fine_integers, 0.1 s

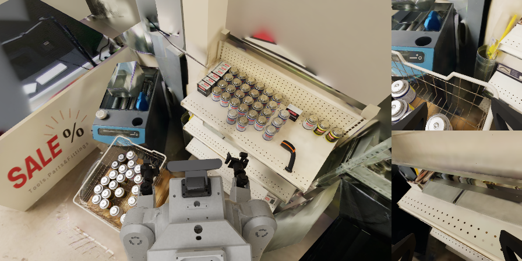R 436 -259 -91, 92 -4 -39, -16 -94 -30, 89. L 430 278 -108, 91 0 -41, -1 -100 -2, 67. Camera -104 -5 1197, 50 -1 -87, -6 -100 -2
43622,-25920,-9072,-24481,4549,-16384,8913,42981,27826,-10764,-26338,296,-16987,6662

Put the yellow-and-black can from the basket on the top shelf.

43622,-25920,-9072,-24481,4549,-16384,8913,41633,30322,-11858,-26924,604,-16378,6764
